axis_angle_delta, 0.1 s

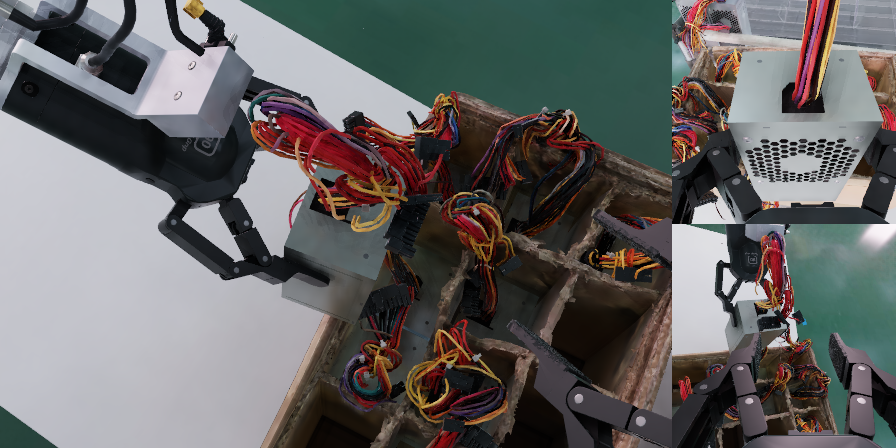R 404 -35 638, 27 79 -55, 92 -5 39, 55. L 434 106 417, 26 -84 -48, -96 -29 -2, 84. Camera 255 -17 999, 28 21 -94, 59 -80 0

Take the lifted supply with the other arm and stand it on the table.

right position: -0.4 -2.2 -0.1; rotation: -0.29 0.25 -0.92 2.1; gripper: 5.6
left position: 0.0 5.5 -0.1; rotation: -0.35 0.01 0.94 4.4; gripper: 4.2
